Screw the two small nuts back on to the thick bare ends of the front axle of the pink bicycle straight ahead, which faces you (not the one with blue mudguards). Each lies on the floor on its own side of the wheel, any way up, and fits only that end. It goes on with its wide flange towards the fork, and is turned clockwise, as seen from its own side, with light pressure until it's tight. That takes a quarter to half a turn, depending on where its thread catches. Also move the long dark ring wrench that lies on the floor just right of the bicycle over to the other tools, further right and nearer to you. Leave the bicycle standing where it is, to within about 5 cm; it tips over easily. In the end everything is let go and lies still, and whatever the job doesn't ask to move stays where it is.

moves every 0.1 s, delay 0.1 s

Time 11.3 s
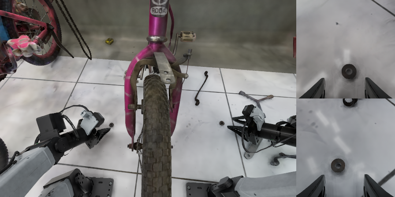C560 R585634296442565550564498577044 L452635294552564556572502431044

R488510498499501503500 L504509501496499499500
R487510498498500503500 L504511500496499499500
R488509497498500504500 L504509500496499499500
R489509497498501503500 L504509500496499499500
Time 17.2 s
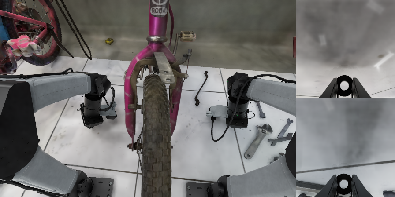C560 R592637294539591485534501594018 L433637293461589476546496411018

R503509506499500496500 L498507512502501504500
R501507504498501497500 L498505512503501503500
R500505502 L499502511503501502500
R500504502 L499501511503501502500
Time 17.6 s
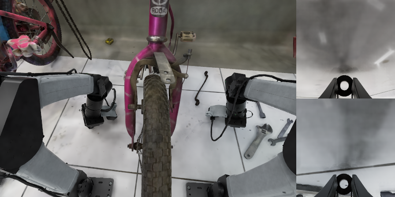C560 R592639295542590485534500594018 L432639294459588475545496411018

R501503504 L499501511503501502500
R501503504 L499502511503501502500
R501502504 L500501509
R501500505 L500499507
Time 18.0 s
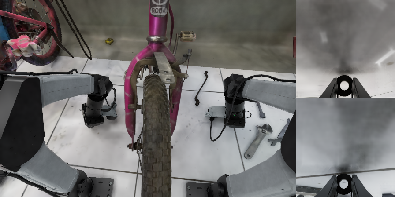C560 R592640295542589483534502594018 L432640295458588476545497411018

R501498506 L500499504
R501499504 L500500503
R500500502
hold
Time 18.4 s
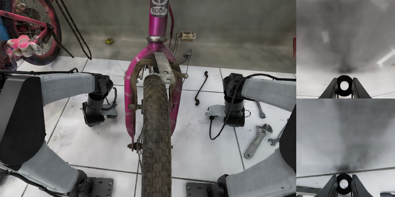C560 R593640296543589484535500594018 L432639296457588477544498410018

hold
hold
R500500500500499500526 L500500500500500499526
R500500500500499500526 L500500500500500499526
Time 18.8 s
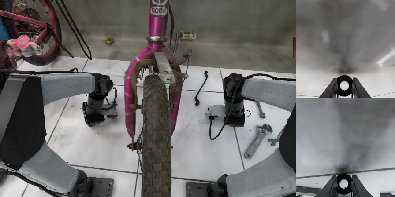C560 R593640296543589484535501594018 L432639296457588477544498410018

R500500499500500500515 L500500500500500499515
hold
hold
hold
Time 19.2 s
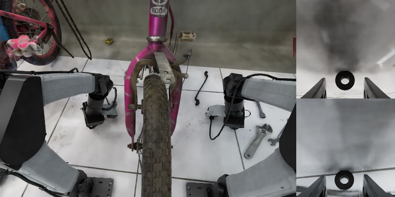C560 R593640296543589484535501594043 L432639296457588477544499410042

R500492499502500506500 L501492499502499494500
R500484499503500511500 L501484499505499489500
R499484501507499518500 L502484500509499483500
R500485505511500522500 L502487499511500479500
R497490505512499525500 L503495494509501476500
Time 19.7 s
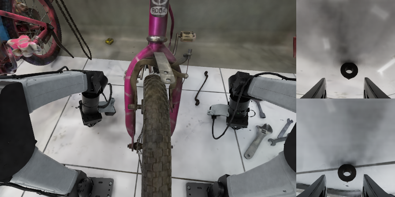C560 R593638295535593485536502593043 L431636298466593484546502411042

R494494504511498527500 L505500490507502475500
R492494505512497527500 L507501491508503474500
R492492507513497527500 L509501491509504474500
R492491508514497527500 L510500492509504473500
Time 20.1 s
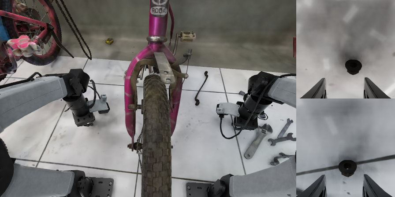C560 R594637295512599492537504593043 L430635298487599495547502412042

R493492508514497528500 L511500493510504473500
R493493508514497528500 L511499494511504473500
R492496507514497528500 L513499494512505473500
R492500507513497525500 L513501496512505475500
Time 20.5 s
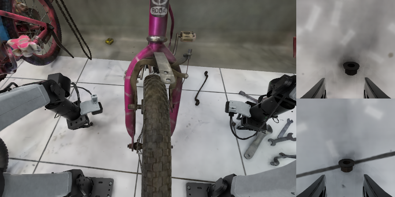C560 R594635295490600500536503593043 L430636298508600503548499412042

R493503508513498522500 L513503497511505478500
R494504508510498516500 L513505497508504484500
R494505506508499511500 L512507496505503489500
R496504506506499507500 L511509494502502492500
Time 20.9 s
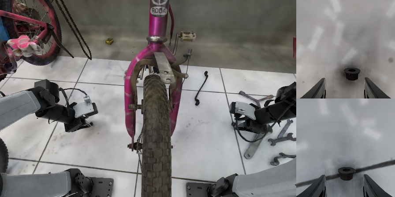C560 R593638295470595508534503594043 L430636298526596514546500411042

R497505504505500505500 L509511493500501493500
R498508502503501505500 L507513492499500494500
R497507500503501505500 L507511492499500494500
R496506498502502505500 L506508491499500495500
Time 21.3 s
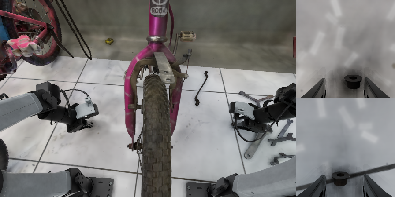C560 R593639297468594511533500595043 L432639299529594516544502410042

R496503497502502505500 L506505492499500495500
R495503496501502505500 L506505492499500495500
R495503496501502505500 L506504492499500495500
R495503496501501505500 L506504492498499496500
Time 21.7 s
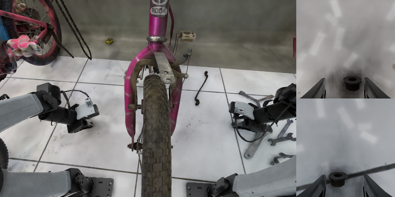C560 R593640298468594512533500594043 L432640299530594516544502410042

R496503497501501504500 L505503494499500497500
R497502498 L503502496
R498501499 L502501498
hold
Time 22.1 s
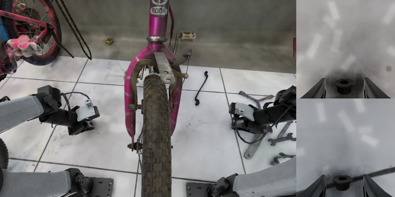C560 R592640297465593513534500594043 L433641297533593515544499410042

hold
hold
hold
R500500500499500500469 L500500500500500500469
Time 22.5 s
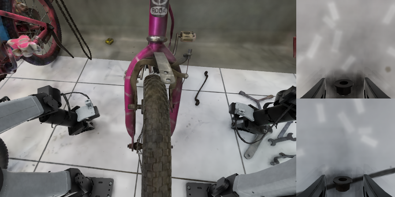C560 R592640297464592513534500594043 L433641297533593515544499410042

R500500500499500500469 L500500500500500500469
R500500500500500500484 L500500500500500500485
R501499500500500500494 L500500500500500500494
R500499500500500500494 L500500500500500500494
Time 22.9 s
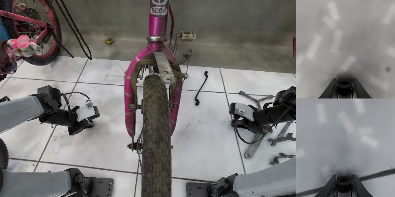C560 R592641297464592513534500594018 L433641297533593515544499410018

R500499500500500500494 L500500500500500500494
R501499500500500500504 L500500500500500500504
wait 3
R501492500498500494500 L500493499497500505500
R501485500496500489500 L499486499494500509500
R502484500494500483500 L497485501492499516500
R502485502493500478500 L493485509494499521500
R503490501492501476500 L490487510494498525500
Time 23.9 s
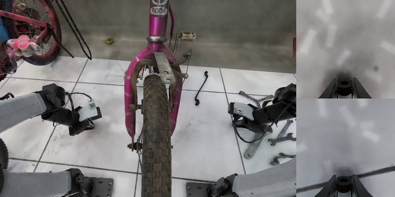C560 R591638296471595508533502594018 L435640294528596506542493410018

R504495498491502475500 L489490508493498526500
R505496496491503474500 L488491507493497527500
R506495497491503473500 L488493507492497527500
R507494497492503472500 L488494506491497527500
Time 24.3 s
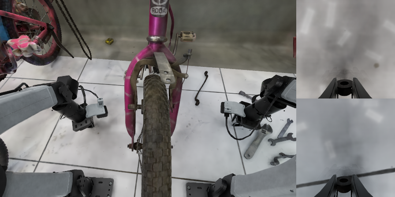C560 R590638296492600499531504595018 L435638295507600497542494409018

R509494498493504472500 L488494507492497528500
R509493497493504472500 L488493508493497528500
R509492498493503471500 L488493509494497528500
R509492498494503471500 L488492510494498528500
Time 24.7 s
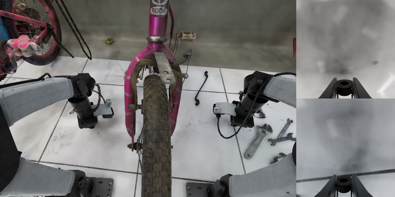C560 R590638296511599490532506595018 L435638294488598484542491410018

R509493498494503471500 L489492510495499528500
R509496498494503472500 L490493511496499527500
R509499498493502473500 L491494512498500526500
R508502498496502479500 L492497513501500520500
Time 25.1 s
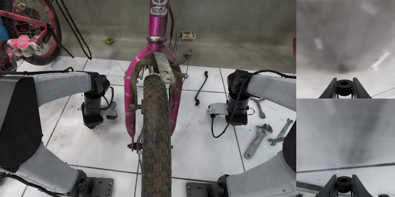C560 R591637297537591483533504594018 L433639293464589471545489411018

R508502499498502484500 L493498512503500515500
R506503500500501489500 L494499511504501511500
R504505500500500491500 L496500511503502509500
R502504500500500492500 L497500511503502507500
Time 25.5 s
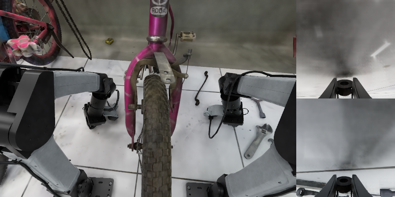C560 R592639296547585479535504594018 L432641294455583468547492412018

R501502499500500494500 L498498511504502506500
R501500500500499495500 L498497512504502505500
R501499501500499495500 L499497511504502505500
R501499501500499495500 L499497511504502505500
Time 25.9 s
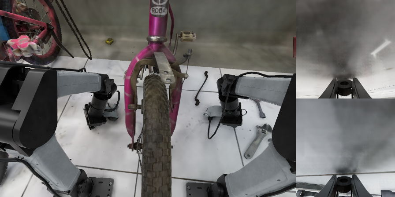C560 R593640296549584478535504593018 L432641294453582468547492412018

R501499501501499495500 L499497511504502504500
R501499500501499496500 L499497509503502503500
L499497506502501502500
R500498501 L499498503
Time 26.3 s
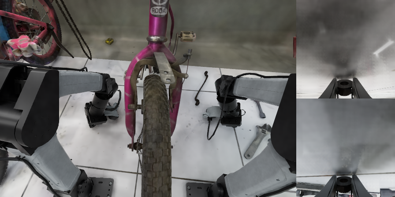C560 R593640296552583479535503594018 L432641295451582470546495411018

R500498501 L499499502
hold
hold
hold
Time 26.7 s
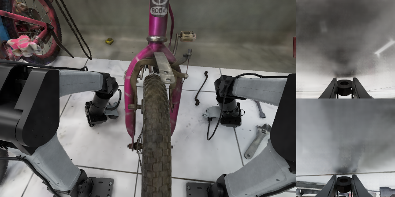C560 R593640296553582479534502594018 L431640297450582472545497411018

hold
hold
hold
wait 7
R500500500500500501526 L501500499500500500526
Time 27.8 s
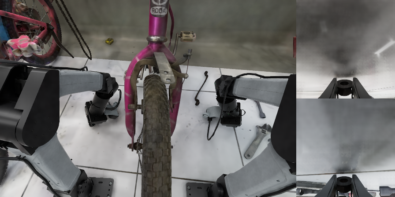C560 R593640296553582479534502594018 L431640297450582472545497411018

R500500500500501501526 L501500499500500500526
R500500500500501501515 L500500499500500500515
hold
hold
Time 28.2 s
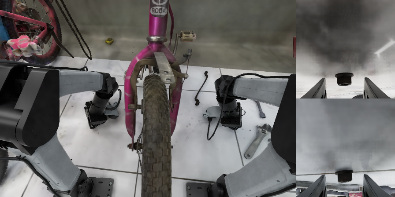C560 R593640296553582479534501594043 L431640297450582472545497411042

hold
R500502500501501508500 L501501497502499493500
R499504498502502515500 L500502495504497486500
R499504499504502521500 L502502493506497480500
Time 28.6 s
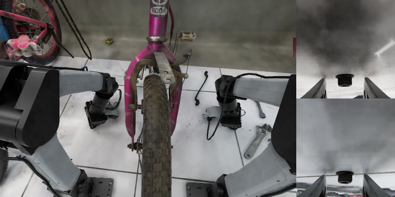C560 R592640296551583479535502594043 L432641297450582472545497411042

R497504500505501524500 L502500492507496476500
R495503503507499525500 L505499494508498474500
R493502505508498526500 L506498495510500474500
R492500507510497526500 L508497497511502475500
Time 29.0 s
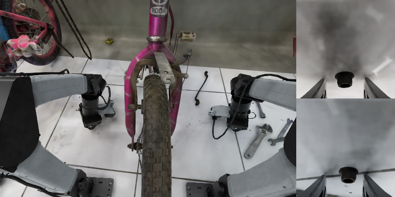C560 R594641294531594483539504592043 L431641296470593479549496413042

R492498509512496525500 L508496499513503476500
R491497510513495523500 L509497500513504478500
R492496512514495520500 L508498500513505481500
R494496510510495514500 L508498499509505486500
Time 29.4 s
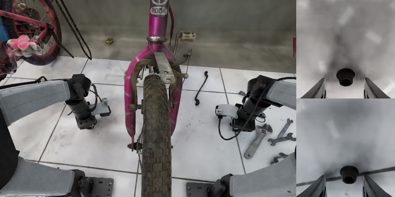C560 R593641294508599492538504592043 L431641297489599492548498412042

R495497508506496508500 L507498498505504491500
R496498506504497505500 L506498499503502494500
R498498505503498503500 L504498499502501496500
R500498504502499502500 L502498499502500496500
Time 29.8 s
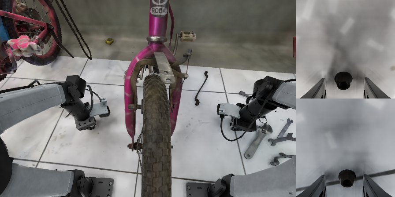C560 R591641295500600497536502593043 L432641297496600496545498411042

R501498504 L502498499502500497500
R502498503 L501498499502500497500
R502498503
R501498503
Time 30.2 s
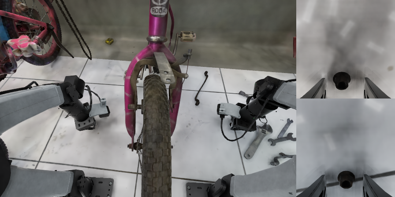C560 R591640296498600499535502594043 L433641297499600497545498411042

R501499502
hold
hold
hold
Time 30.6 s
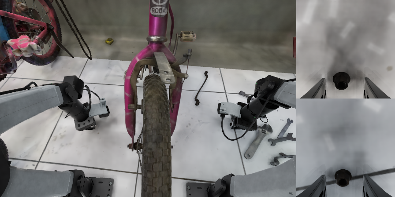C560 R591640297499600500535501594043 L433640297500600498545498410042

R500501500500500500473 L500500500500499501474
R500501499500500500473 L500500500500499501474
R500501499500500500487 L500500500500499501487
hold
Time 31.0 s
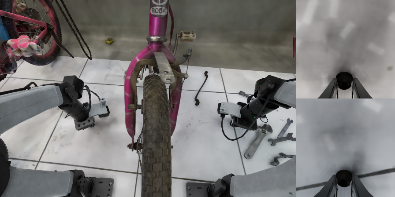C560 R591640297499600500535501594018 L433640297500600498545498410018

hold
hold
hold
hold
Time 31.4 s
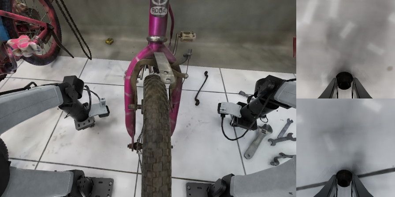C560 R591640297499600500535501594018 L433640297500600498545498411018

hold
hold
R499501499
R499501498
R499501498
R499501498
R499501498
R499501498
R499501498
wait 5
R499500499499500500493 L500500500500501500493
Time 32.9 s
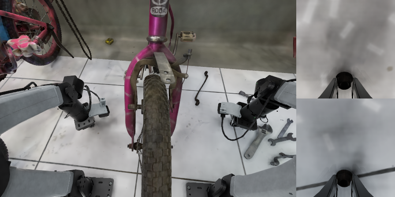C560 R592640297499600500535500594018 L433640297500600498546498411018

R499500499499500500493 L500500500500501500493
R500500500500500500494 L500500500500500500494
R500500501500500500504 L500500500500500500504
hold
R495491501502500501500 L505489495499494496500
R491483503504500503500 L510478490498487492500
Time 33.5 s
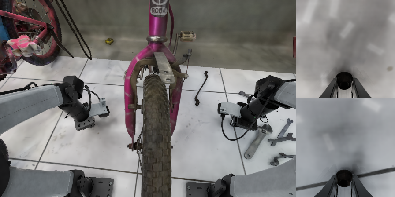C560 R592640297499600500535500594018 L433640297500600498546498411018

R480471505509500507500 L521472483495474485500
R472464509514500510500 L531471483495462479500
R462464510518500514500 L537474484492452475500
R453469508520499518500 L541477483488447472500
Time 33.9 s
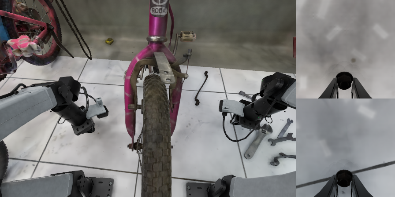C560 R587632297493599509535494593018 L439633288512599492564486424018

R445473506520498521500 L544479480482445471500
R441473506521497523500 L545479478478445470500
R440471504521496524500 L544476480475445470500
R441470504522495525500 L543472483473446470500
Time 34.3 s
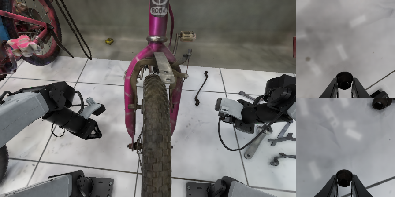C560 R572623296476593529535481592018 L450627280540591489586459469018

R442469500522494526500 L541469486469447470500
R442468497521492526500 L539466489467449469500
R442466492520491527500 L536464493464451469500
R442465489520489527500 L534462495463452469500
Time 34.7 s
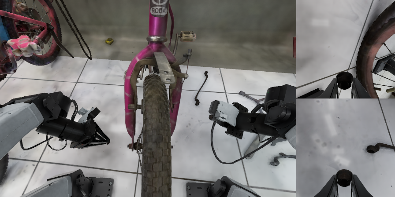C560 R557615295456577546536467588018 L461620273566574492574438526018

R444465484519488528500 L530460499460454468500
R446465480519486528500 L527458501459456467500
R449466475518484529500 L522458505457459466500
R450466471518483529500 L519457506456461465500
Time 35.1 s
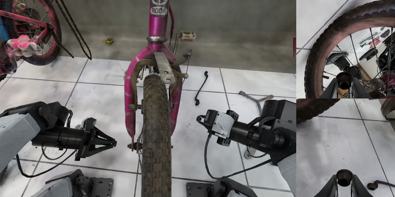C560 R541607289435553555535457583018 L470610270585552501535443574018

R454467467517481528500 L515457509456464464500
R458468463515480528500 L511457511457466464500
R466472465512481525500 L506462513463471467500
R473476468510483521500 L502467513467476470500
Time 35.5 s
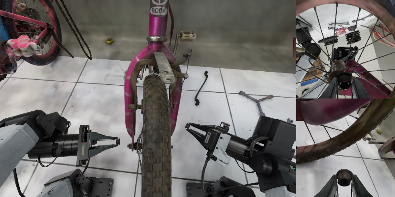C560 R529599279418525551532447578018 L475599269595529514493475597018

R481481476507486516500 L500475512476482476500
R487485482504489512500 L498481512483486482500
R491490489501492509500 L498486510490490488500
R494492492500495506500 L497490509493493491500
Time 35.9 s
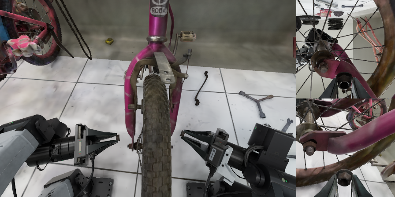C560 R524596273410509543531444577018 L476594270596515524476500597018

R495494495499496504500 L497492508495494493500
R496495496499497503500 L497494507496495494500
R497496497498497503500 L497494507496496494500
R497497496497497503500 L498495506497496495500
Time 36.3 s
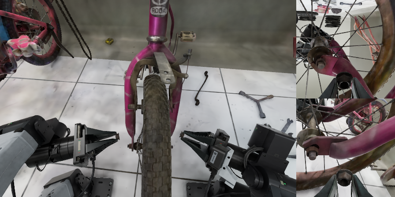C560 R523595272409507542531443576018 L476593271596513526474504596018

R497497497498497503500 L498496506499497496500
R499497500 L499497504500498497500
R500497501 L499498502
R500498501
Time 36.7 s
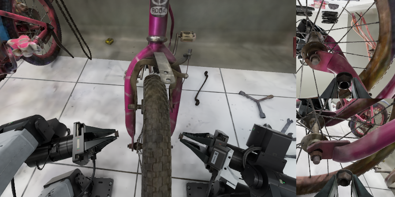C560 R522595271408506539531447579018 L475592272595510528471507595018

R500497501
R500497501
R500498500
hold
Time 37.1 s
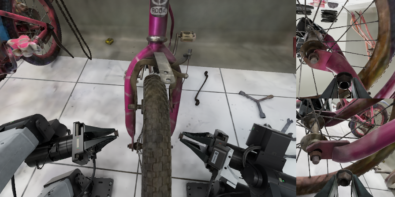C560 R522594271408505539530446579018 L475591273595509529471507595018

hold
hold
hold
hold
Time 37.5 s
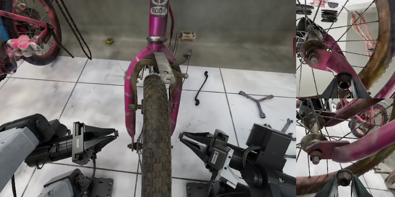C560 R522594271408505539530446579018 L475591273595509528471507595018

hold
hold
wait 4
R499501497493500501500 L504503491501501501500
R498502493487500503500 L509507483502503501500
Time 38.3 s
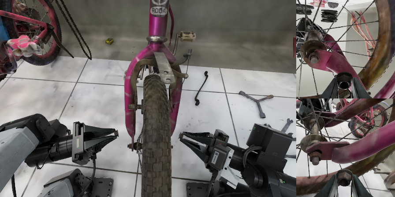C560 R522594271408505539530447579018 L475592272595509528471507595018

R498503493485499504500 L512508478504505502500
R499505495487499503500 L511507479503507502500
R500505497492499501500 L509505483501506501500
R500505498492499502500 L508504490497509499500
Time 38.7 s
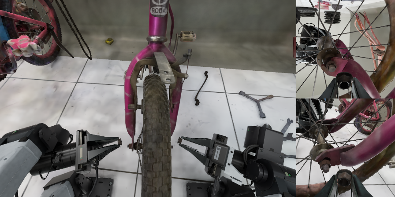C560 R521594268407506537533468589018 L478594267596510526474505596018

R500505498489499503500 L509502494495512499500
R500505498485499505500 L509501496495512499500
R500504498484499506500 L507499499496511499500
R500504497486500505500 L505497501499508500500
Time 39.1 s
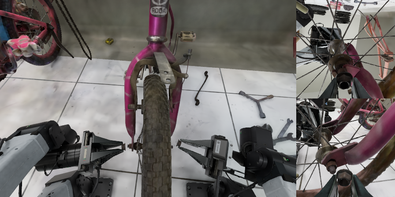C560 R520595266406507534534489594018 L480596264598509515484513598018

R500504497489500504500 L503496502502505501500
R500503497491500503500 L502496502506503501500
R500504497490501504500 L501496501505502501500
R500503499488499504500 L501496501504502501500
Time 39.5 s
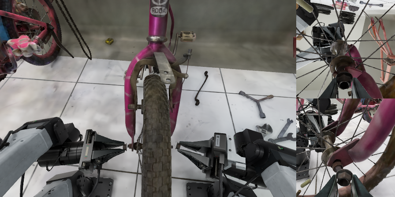C560 R520596265406506533533508594018 L481596264599509511488517598018

R499503500485498505500 L501496502504502501500
R498503501483497505500 L501496501504502501500
R497503500482495505500 L500498500503501501500
R496502500480496506500
